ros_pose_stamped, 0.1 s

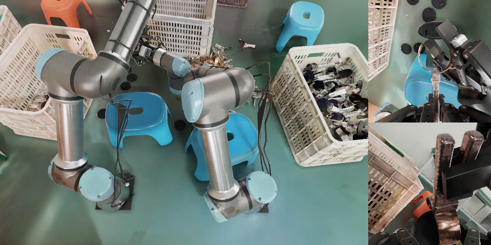R 635 245 314, 59 80 -11, 64 -37 67, 65. L 557 210 381, -48 16 -86, 18 -94 -28, 9. Camera -177 -20 1017, 48 1 -88, 2 -100 0
right_pose: {position: {x: 0.6352, y: 0.2447, z: 0.3137}, orientation: {x: -0.496, y: -0.557, z: -0.663, w: 0.065}}
right_gripper: {position: 0.0646}
left_pose: {position: {x: 0.5574, y: 0.2104, z: 0.3810}, orientation: {x: -0.957, y: -0.121, z: 0.237, w: 0.114}}
left_gripper: {position: 0.0090}

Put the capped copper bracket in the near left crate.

right_pose: {position: {x: 0.6352, y: 0.2449, z: 0.3178}, orientation: {x: -0.495, y: -0.555, z: -0.665, w: 0.064}}
right_gripper: {position: 0.0248}
left_pose: {position: {x: 0.5576, y: 0.2105, z: 0.3810}, orientation: {x: -0.957, y: -0.121, z: 0.237, w: 0.114}}
left_gripper: {position: 0.0002}
